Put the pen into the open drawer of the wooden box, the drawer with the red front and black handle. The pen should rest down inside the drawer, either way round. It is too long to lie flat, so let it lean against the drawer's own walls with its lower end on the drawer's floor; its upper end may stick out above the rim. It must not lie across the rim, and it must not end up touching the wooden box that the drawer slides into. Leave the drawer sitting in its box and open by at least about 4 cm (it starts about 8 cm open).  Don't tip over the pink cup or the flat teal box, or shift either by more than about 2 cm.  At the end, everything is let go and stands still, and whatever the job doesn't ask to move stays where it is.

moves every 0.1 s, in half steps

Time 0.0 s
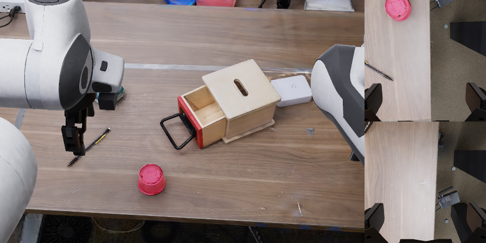C554 R577697381503600500497500400085e570614262 L452701386498600497492497400085e446614270

L493510509500490496460
L488520518501482492460
L476542535502462484460
L468562548501448478469
L457588560503436471479
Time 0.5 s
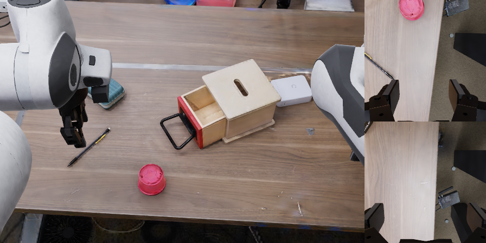C554 R577697381503600500497500400085e570614262 L449705391506600500510499400047e446612275

L450604567504428467488
L446620569508422467500
L444626571510420467500
L444640571514420468500
L443652574517422472500
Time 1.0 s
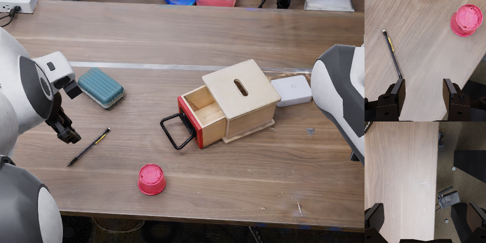C554 R577697381503600500497500400085e570614262 L439725405526595517556500417040e444607295

L452652564515436478500
L458650555510452487500
L469628542505470495500
L475606541502482502500
L480576537500490504500
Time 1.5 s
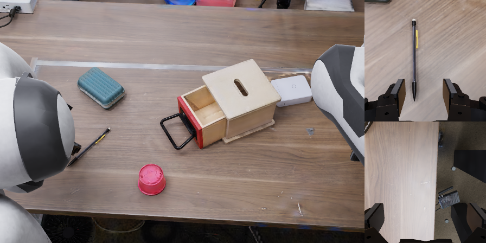C554 R577697381503600500497500400085e570614262 L433748412529590531577497436040e444608321

L484554530501496506500
L487532522
L490518513
L493508509
L497504504
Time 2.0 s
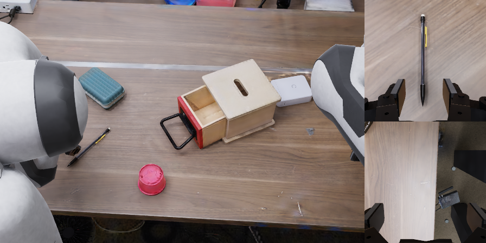C554 R577697381503600500497500400085e570614262 L432753415528591531577498437040e445610330

L497504504
L496504502
L498506502
L498504500
hold
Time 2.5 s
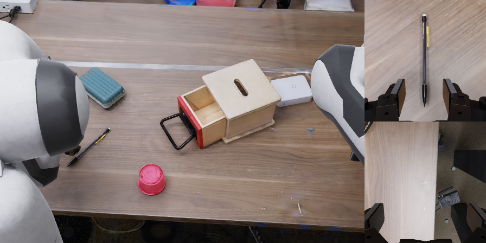C554 R577697381503600500497500400085e570614262 L432754415527591532577500437040e446610331

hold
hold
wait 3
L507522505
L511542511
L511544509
